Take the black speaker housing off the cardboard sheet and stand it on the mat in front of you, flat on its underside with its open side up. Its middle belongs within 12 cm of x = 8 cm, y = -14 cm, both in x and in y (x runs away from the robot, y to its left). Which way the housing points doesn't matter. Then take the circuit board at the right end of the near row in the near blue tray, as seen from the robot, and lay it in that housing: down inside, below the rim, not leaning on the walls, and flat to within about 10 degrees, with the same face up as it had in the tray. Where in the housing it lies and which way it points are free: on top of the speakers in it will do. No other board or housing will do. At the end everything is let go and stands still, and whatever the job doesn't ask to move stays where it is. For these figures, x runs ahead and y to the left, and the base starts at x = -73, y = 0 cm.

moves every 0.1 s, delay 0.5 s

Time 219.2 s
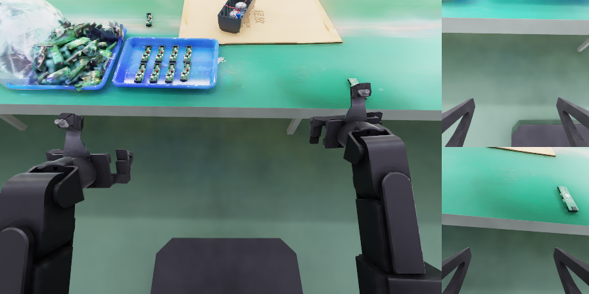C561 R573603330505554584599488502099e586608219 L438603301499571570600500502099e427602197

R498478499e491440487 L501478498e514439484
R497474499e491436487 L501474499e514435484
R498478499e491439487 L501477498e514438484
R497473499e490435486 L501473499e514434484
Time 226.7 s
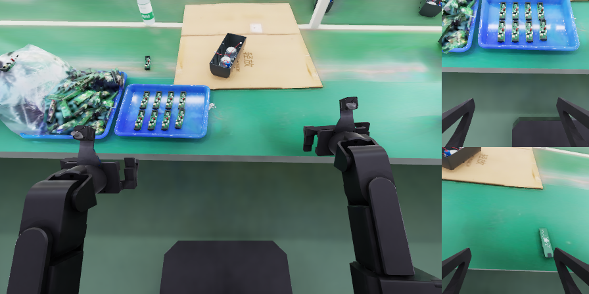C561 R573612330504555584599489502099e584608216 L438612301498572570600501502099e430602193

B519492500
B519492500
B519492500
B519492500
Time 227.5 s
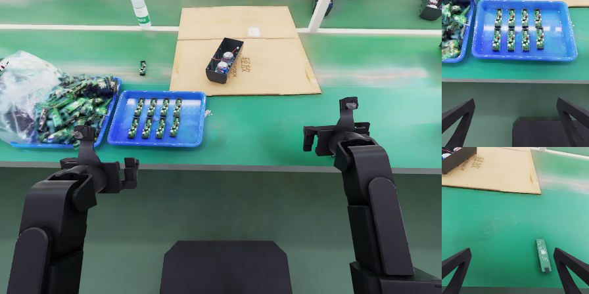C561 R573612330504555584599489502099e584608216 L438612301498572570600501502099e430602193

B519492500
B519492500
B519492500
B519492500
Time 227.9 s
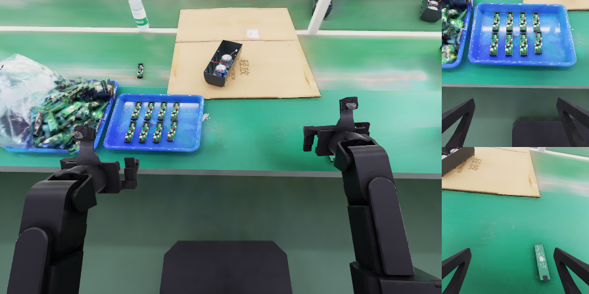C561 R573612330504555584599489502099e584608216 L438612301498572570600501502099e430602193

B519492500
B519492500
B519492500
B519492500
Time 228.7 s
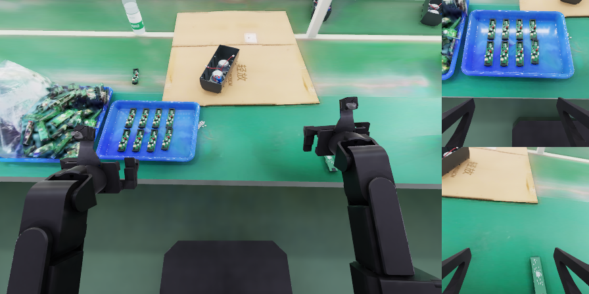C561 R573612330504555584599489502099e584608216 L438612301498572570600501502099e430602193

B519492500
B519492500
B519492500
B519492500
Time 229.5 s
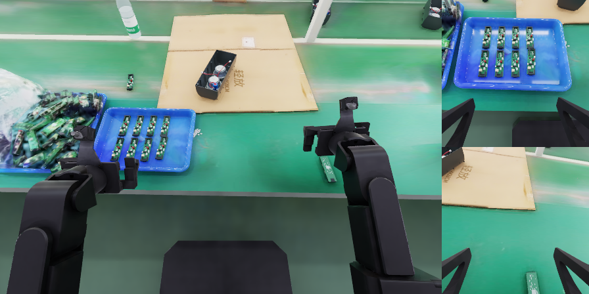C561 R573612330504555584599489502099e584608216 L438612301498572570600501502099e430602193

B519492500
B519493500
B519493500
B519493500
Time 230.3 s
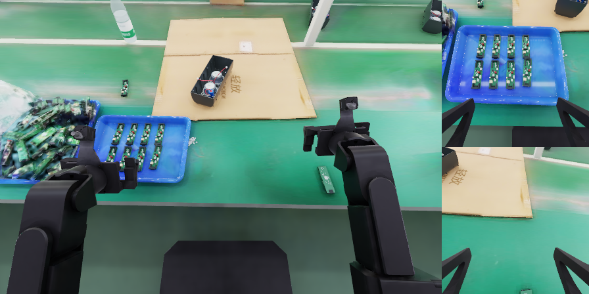C561 R573612330504555584599489502099e584608216 L438612301498572570600501502099e430602193

B519492500
B519492500
B519492500
B519492500
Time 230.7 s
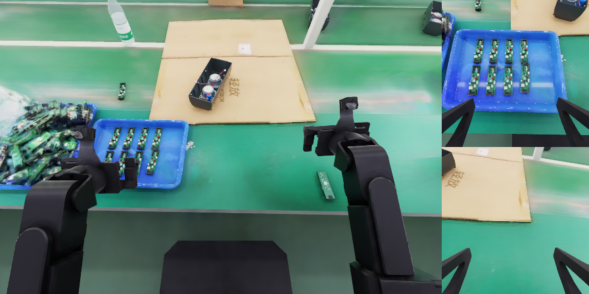C561 R573612330504555584599489502099e584608216 L438612301498572570600501502099e430602193

B519492500
B519492500
B519493500
B519493500
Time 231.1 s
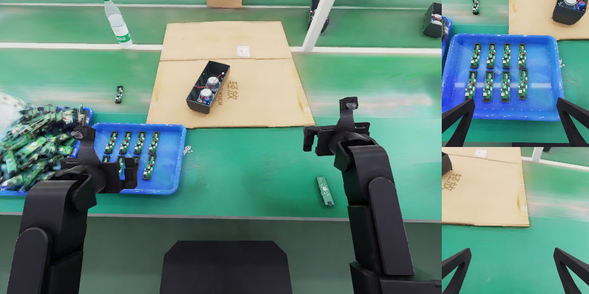C561 R573612330504555584599489502099e584608216 L438612301498572570600501502099e430602193

B519493500
B519492500
B519492500
B519492500
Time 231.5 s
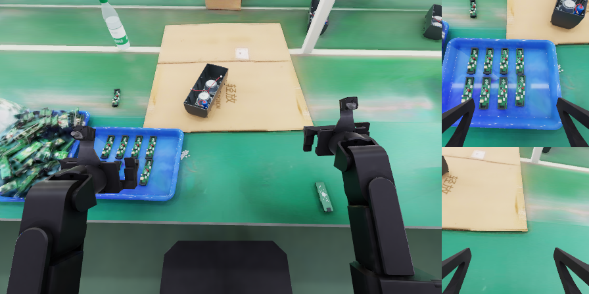C561 R573612330504555584599489502099e584608216 L438612301498572570600501502099e430602193

B519492500
B519492500
B519492500
B519492500
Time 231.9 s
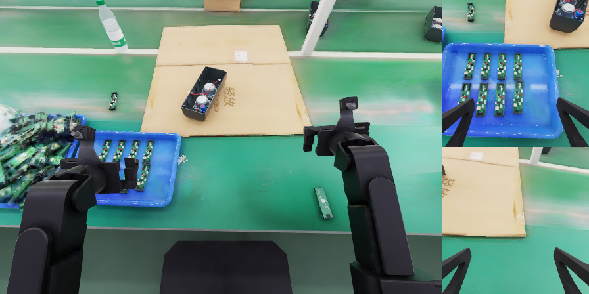C561 R573612330504555584599489502099e584608216 L438612301498572570600501502099e430602193

B519492500
B519492500
B514494500
B510496500
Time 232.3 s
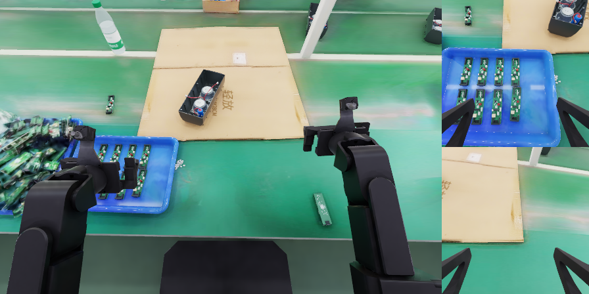C561 R573612330504555584599489502099e584608216 L438612301498572570600501502099e430602193

B505498500
hold
hold
hold
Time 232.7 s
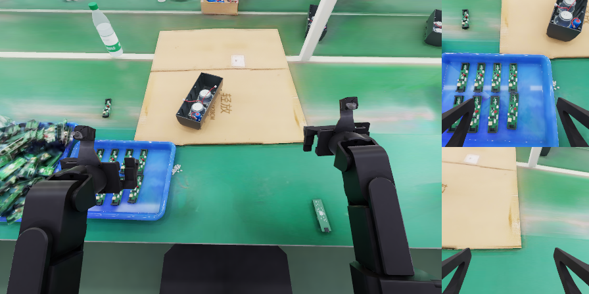C561 R573612330504555584599489502099e584608215 L438612301498572570600501502099e430602193

L503500508500501499500
L507500517499502499500
L514500535499505499487
L519496550500507499487
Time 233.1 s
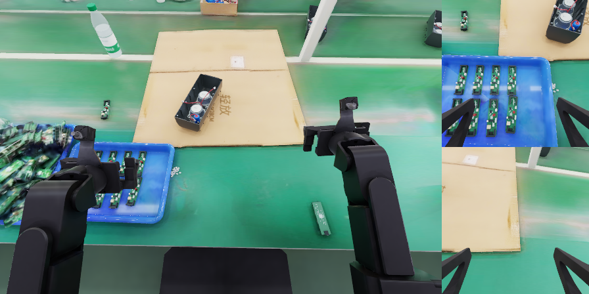C561 R573612330504555584599489502099e584608216 L438612301498572570600501502099e430603195

L521499558499507500482
L523502561498507500490
L525503563497508499483
L526502563496508498489
L526503563496508498483
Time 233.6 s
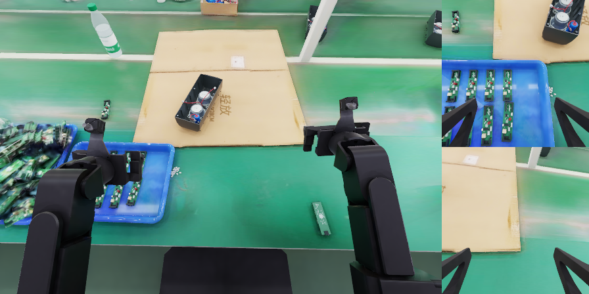C561 R573612330504555584599489502099e584608216 L443614311503574568600499496086e430605206

L527503563496508498490
L527504562496508498483
L527503562496508498489
L525505557495508498484
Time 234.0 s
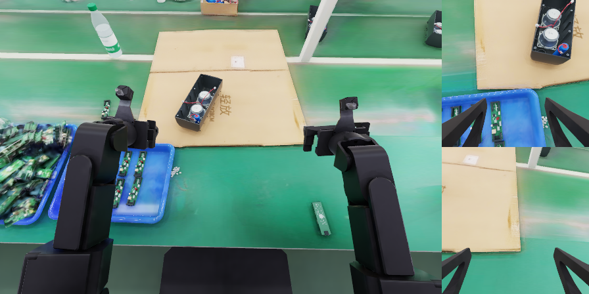C561 R573612330504555584599489502099e584608216 L451615334509577564599499486064e431606231

L523508552495507498491
L517514540497504499495
L514519531
L510519519
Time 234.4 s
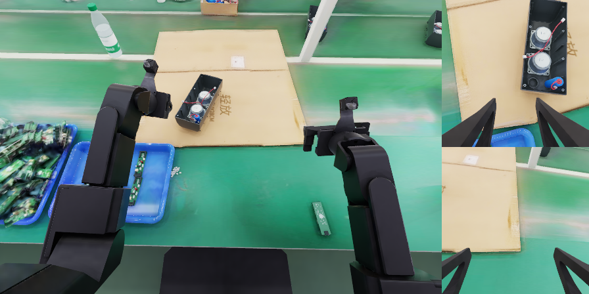C561 R573612330504555584599489502099e584608216 L460617357517580558597497475041e433601255

L508514514
L505502510
L503495507
L503490506
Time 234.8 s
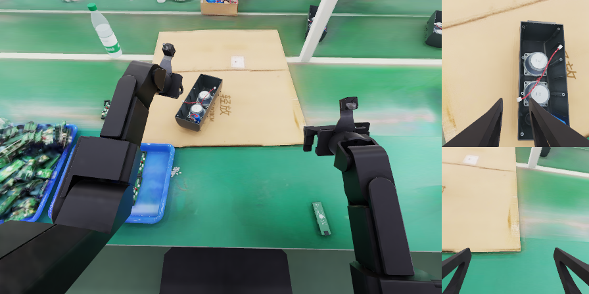C561 R573612330504555584599489502099e584608216 L467623374522580555595495469032e436594271

L503490506
L503491505
L502495502
L501497501
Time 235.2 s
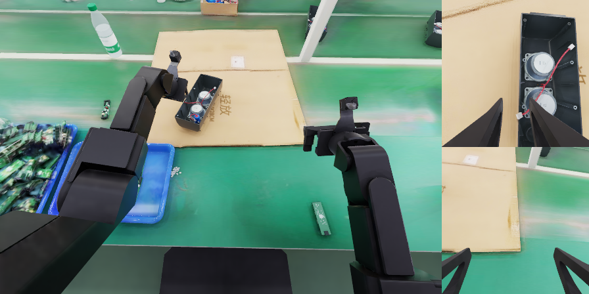C560 R573612330504555584599489502099e584608216 L468629376522582552595494469032e438592275

L500498500
L500498500
hold
hold
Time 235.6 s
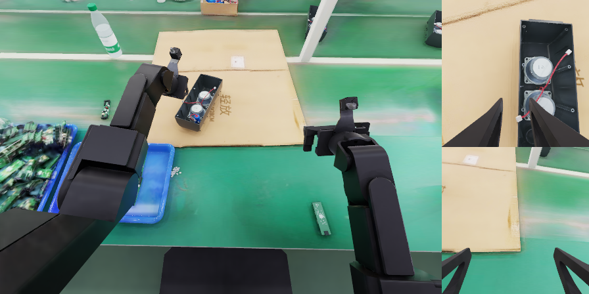C560 R573612330504555584599489502099e584608216 L469627377523581553595494469032e438592276

L503509503499501500500
L505519506499503501500
L506525507498502501500
L505527506
L505525507
L505522508
L503518507
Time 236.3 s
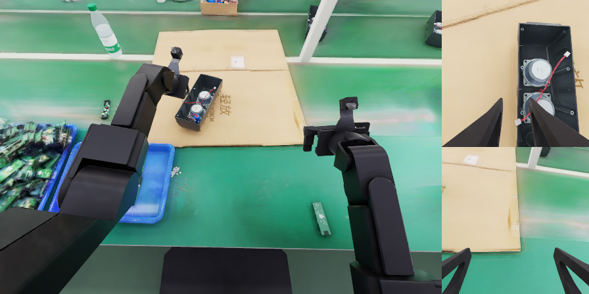C561 R573612330504555584599489502099e584608216 L470628379523581554594495467032e439591277

L503517504
L501512500498500500468
L500507498498500500468
L499503499499500500482
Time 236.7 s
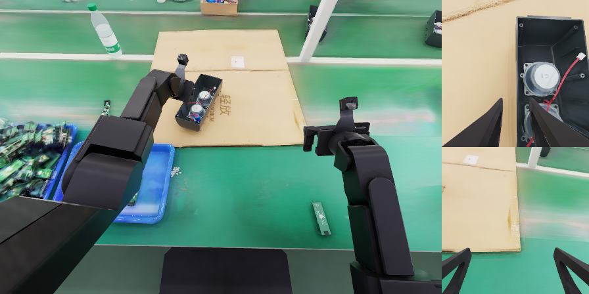C561 R573612330504555584599489502099e584608216 L472637383524581554594495466032e441587282

L499502499
L499502499
L499502499
L499502499
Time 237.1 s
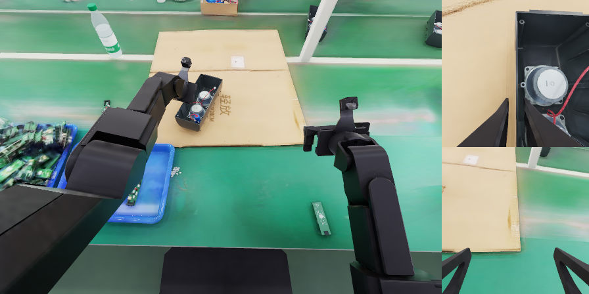C560 R573612330504555584599489502099e584608216 L473640385524581553594495466004e443584286

L499502498
L499502499
L499502499
L499502499
L499502498
L499502499
L499502499
L499491499
L499481498
L502469491
L504460484503499498496
L510467467505500497496
L512477455506500497496
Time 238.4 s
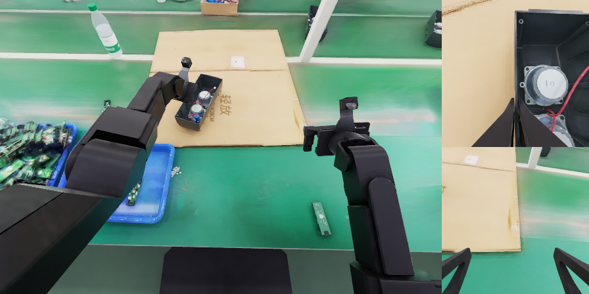C561 R573612330504555584599489502099e584608216 L473640385523582552594495466004e443585285

L514487443505499498496
L514490440504499498496
L517486441504500498496
L521484443505501498496
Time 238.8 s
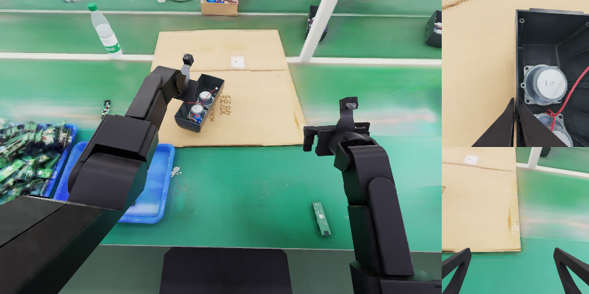C561 R573612330504555584599489502099e584608216 L476633378522585548594495466004e443590279

L523483443505501498496
L523486439504501498496
L521489437503500497496
L521490437502500497496
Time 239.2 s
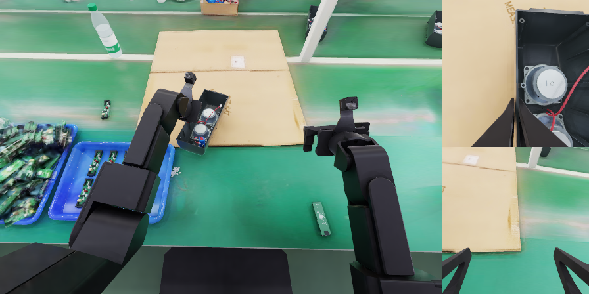C561 R573612330504555584599489502099e584608216 L480634351521585548595495468004e444604255

L519490443503500498496
L519490447503501497496e501499452
L514499459502500497496e497497463
L509508471
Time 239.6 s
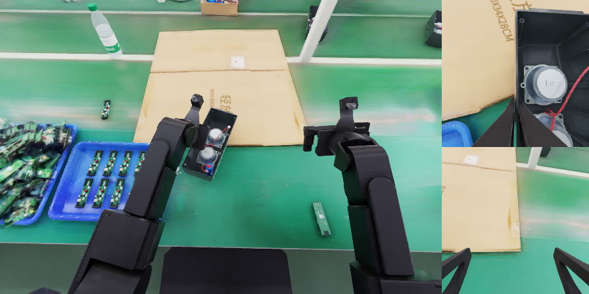C561 R573612330504555584599489502099e584608216 L487633328521584550595496468004e446610234

L500515485
L497516494
L496511496
L495504496
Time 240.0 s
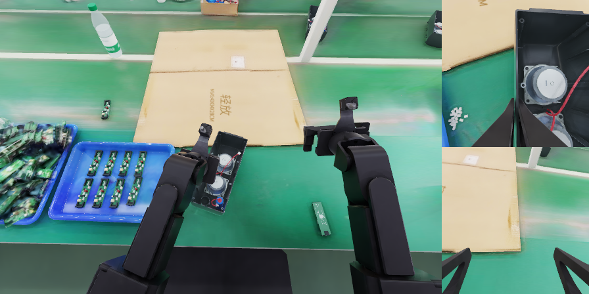C561 R573612330504555584599489502099e584608216 L496633308523583551594494467004e449611217

L496499496
L496499497
L496499497
L497498498
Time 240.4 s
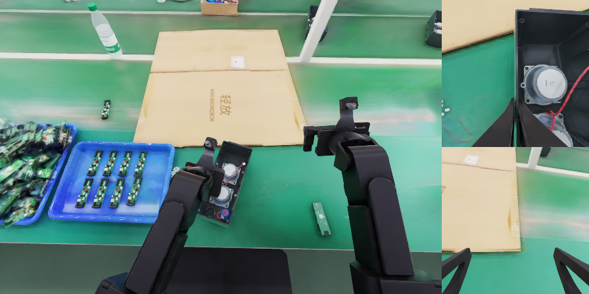C561 R573612330504555584599489502099e584608216 L497639305523582552595494468004e449611211

L498496499
L500496500
L499497500
hold
hold
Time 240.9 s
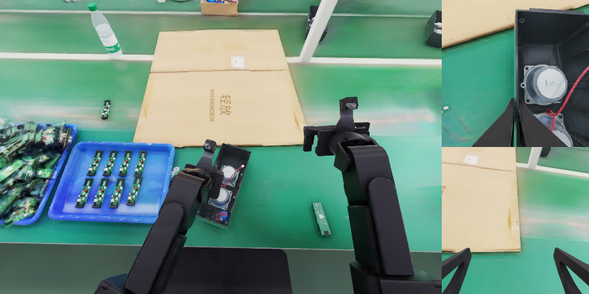C561 R573612330504555584599489502099e584608216 L496640304522583552595495468004e448610211

hold
hold
L500502500
L500505500
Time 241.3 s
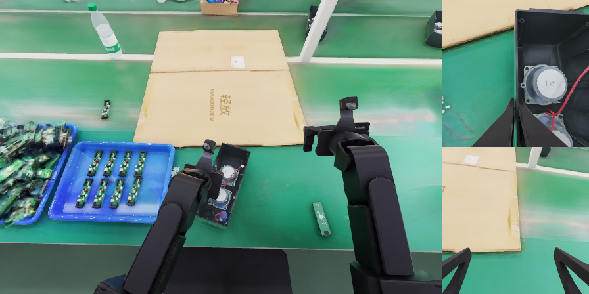C561 R573612330504555584599489502099e584608216 L495639304522582552594495468004e448610211

L500506500
L500509498
L500510498
L499511498
L499511498e494499503
L499511498e494499504
L500512499
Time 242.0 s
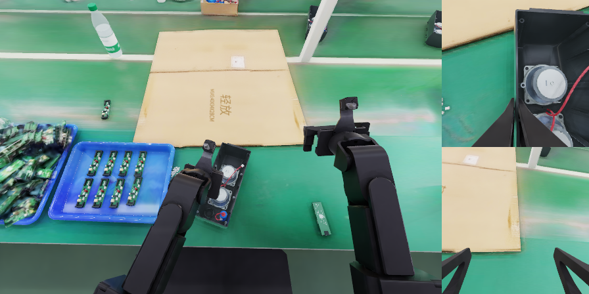C561 R573612330504555584599489502099e584608216 L496639305523581553594495468004e448610211

L500513499
L500515498
L500500500500500500496
hold
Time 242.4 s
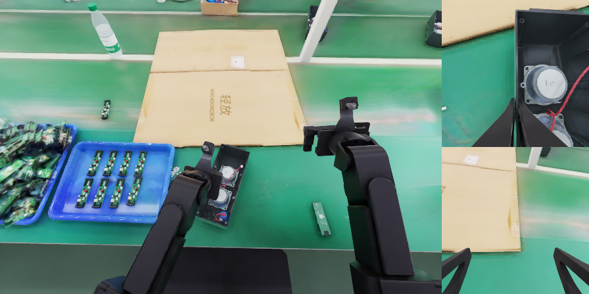C561 R573612330504555584599489502099e584608216 L495641305523581554595494468004e447610210

L500500500
hold
L500501500500500500526
L500501500500500500526
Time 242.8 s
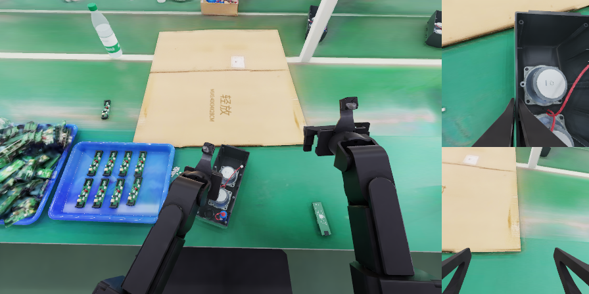C561 R573612330504555584599489502099e584608216 L495641305523580555595494468004e446610211

L500502499499500501520
L499503499
L500502499
hold
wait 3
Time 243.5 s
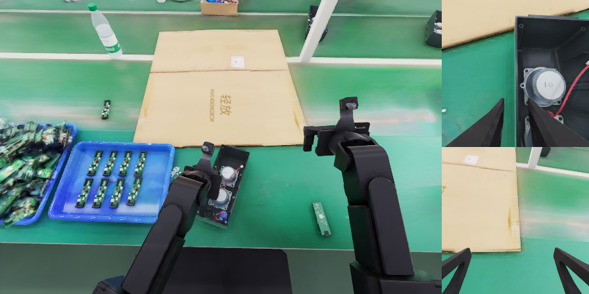C561 R573612330504555584599489502099e584608216 L496641305524580555595494469029e446610211

L498489498
L497478495
L489461493
L480454488502498500500
L457468486502494500506
L440484487501492501506
L427497485499491504507
L429498485499490503505
